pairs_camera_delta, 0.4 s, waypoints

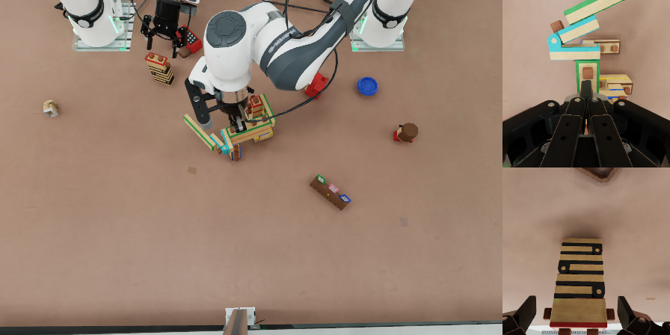R -299 -377 1115, -27 85 45, 94 33 -8, 88. L -45 -119 892, -1 32 95, -35 -89 30, 1. Camera 1050, 2 -32 -95

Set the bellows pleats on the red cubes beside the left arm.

R: position x=-10 y=+41 z=+20 rotation rx=+0.1 ry=+0.5 rz=-0.7 | L: position x=+0 y=+0 z=+0 rotation rx=+0.0 ry=+0.0 rz=-0.1 grip=-1
